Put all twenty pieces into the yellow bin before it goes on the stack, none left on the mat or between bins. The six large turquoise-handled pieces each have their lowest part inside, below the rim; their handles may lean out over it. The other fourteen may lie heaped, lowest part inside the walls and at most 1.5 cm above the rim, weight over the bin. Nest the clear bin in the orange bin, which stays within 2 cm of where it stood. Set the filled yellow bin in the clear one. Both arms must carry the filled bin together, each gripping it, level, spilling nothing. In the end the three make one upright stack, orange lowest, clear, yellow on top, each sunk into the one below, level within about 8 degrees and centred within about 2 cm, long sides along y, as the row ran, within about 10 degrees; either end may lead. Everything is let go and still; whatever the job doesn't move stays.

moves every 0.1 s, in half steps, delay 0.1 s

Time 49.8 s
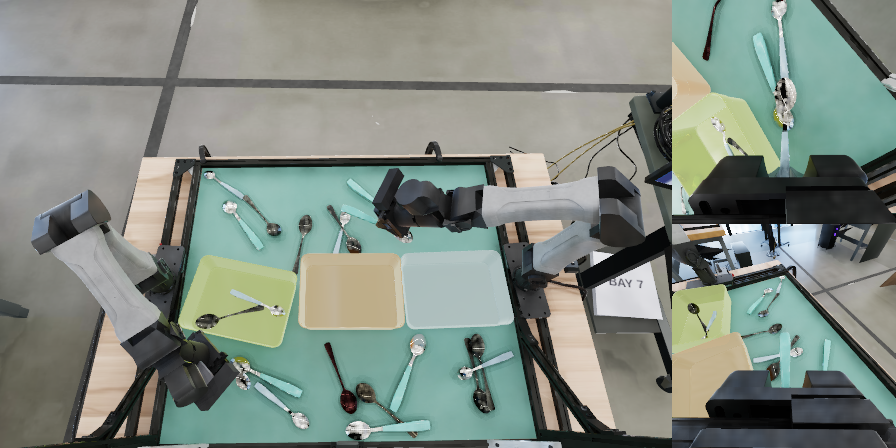C565 R518723351432565534545499589009 L423739281526597503435519426012

R440504479503504497492 L502482489491502497490
R438504478503504500492 L501482487491502497490
R440506476 L501482487491502497490
R440508476503502500492 L501482490491502497490
R438508478 L500486492493502499490
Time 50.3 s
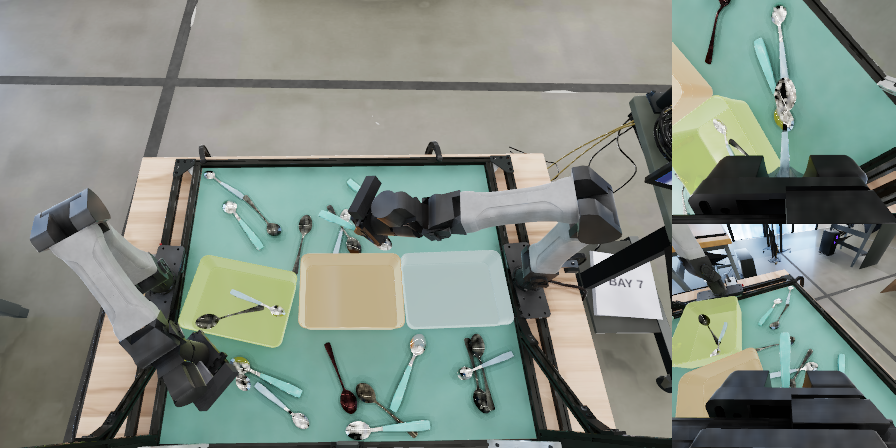C565 R503719345430563535544499590009 L423738280527596500435519426012

R438508478503502500492 L497494494
R438508478504502501492
R438508478504502501492
R438510478504500501492
R437512476503500503492
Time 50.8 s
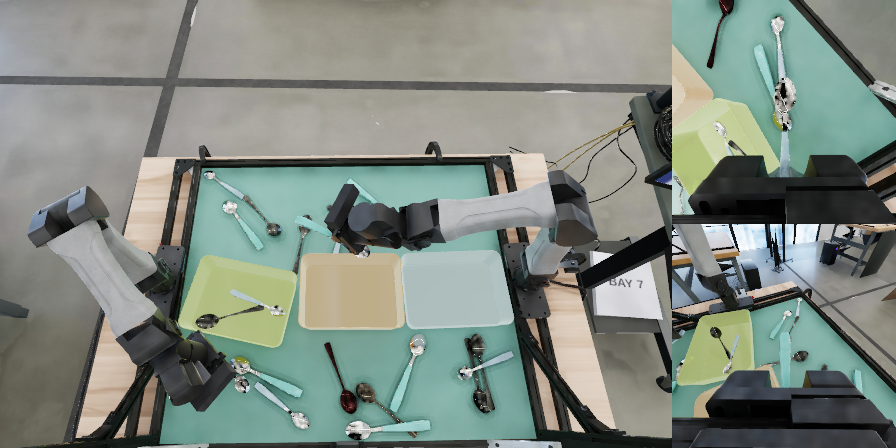C565 R491715339427558536544499590009 L423737279527596498435517426012

R438514475
R437514476501502501492
R436514475503500503492
R437514476
R436516475503500500492
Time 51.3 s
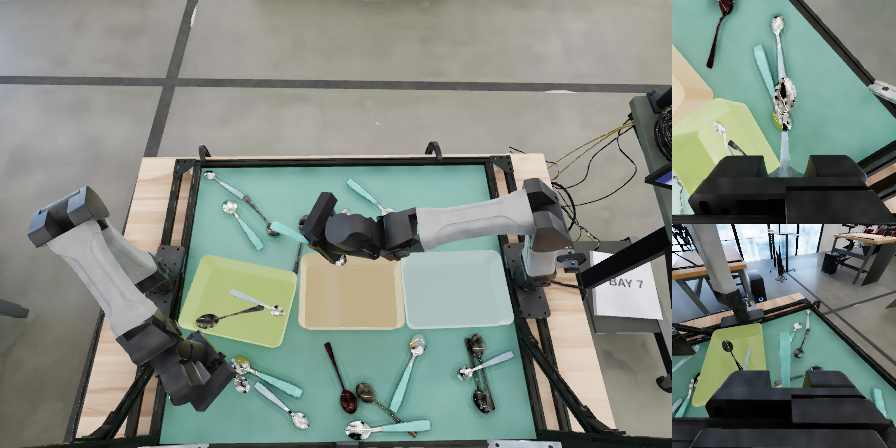C565 R476711333423553536543500590009 L423737279527596498435517426012

R436516475501500501492
R436518475
R436522475501500499492
R433522475
R434526474503500497492
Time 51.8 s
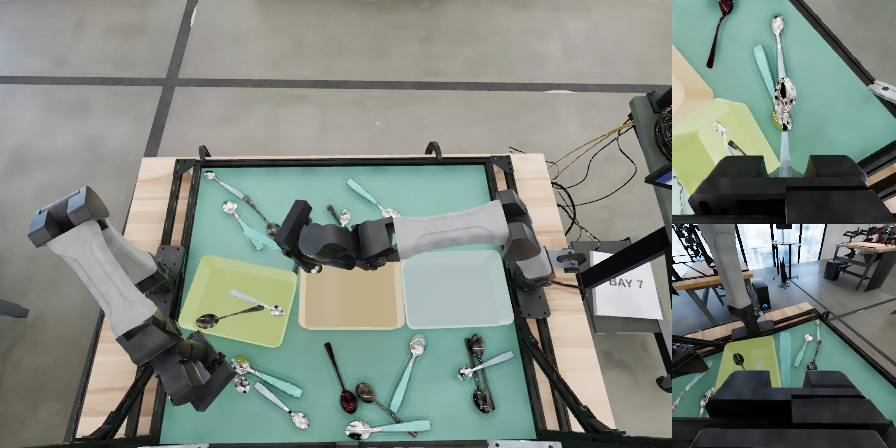C565 R463707327421550536542502591009 L423737279527596498435517426012

R433528472501500499492
R434538474
R434550474501500499492
R438572478
R447590480503500497492
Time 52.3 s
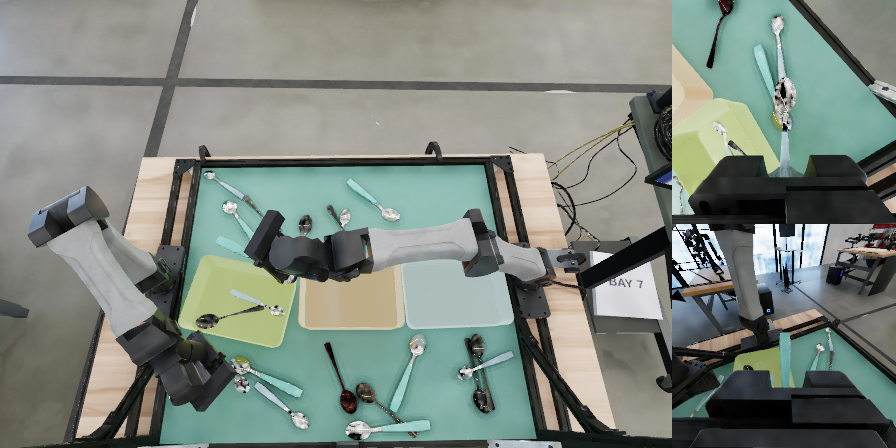C565 R449705321418546535541503591009 L423737279527596498435517426012

R463608487
R470614491501500496492
R481618496
R493634499502500489492
R499646499502500486492
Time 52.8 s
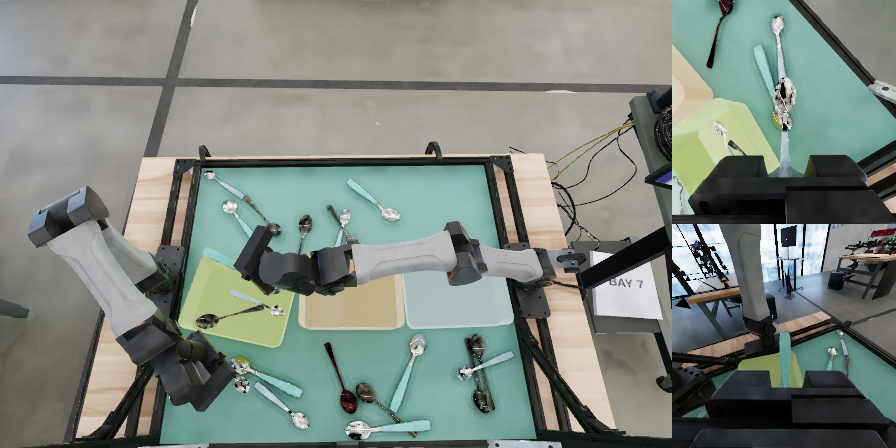C565 R442717318416542535540506591009 L423737279527596498435517426012

R500638497502498489492
R500630497504498484492
R504632498505498477492
R503624497504498476492
R501598499504500481492
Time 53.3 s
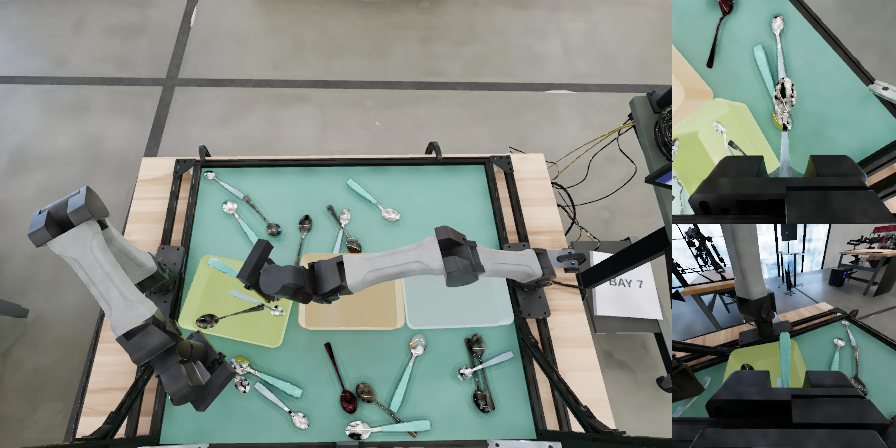C565 R441730318417544535540504591009 L423737279527596498435517426012

R499574499501500487492
R497558497501500490492
R497556497501500493492
R499566499501498490492
R501574499501500487492
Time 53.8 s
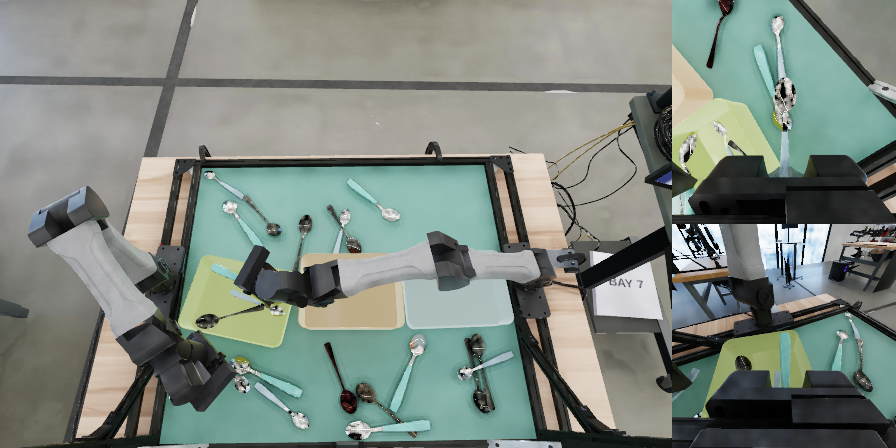C565 R441736317419547535540502591009 L423737279527596498435517426012

R501576499501500487492
R501574499501500487492
R501566499501498490492
R503558500501498493492
R503554500501498493492
